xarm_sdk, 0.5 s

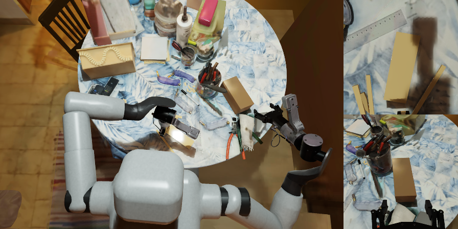R 359 -430 240, 74 32 -60, 38 -93 -3, 71. L 313 -9 45, -1 1 -100, -93 38 1, 7. Camera 40 -45 1177, 29 1 -96, 2 -100 0
right.set_servo_cartesian([359.0, -430.2, 240.1, -177.5, -53.2, 20.1])
right.set_gripper_position(850)
left.set_servo_cartesian([312.8, -8.5, 44.7, 179.4, 0.3, -112.2])
left.set_gripper_position(88)

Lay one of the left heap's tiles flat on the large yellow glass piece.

left.set_servo_cartesian([289.4, -63.1, 46.5, 179.6, 0.0, -122.0])
left.set_gripper_position(0)
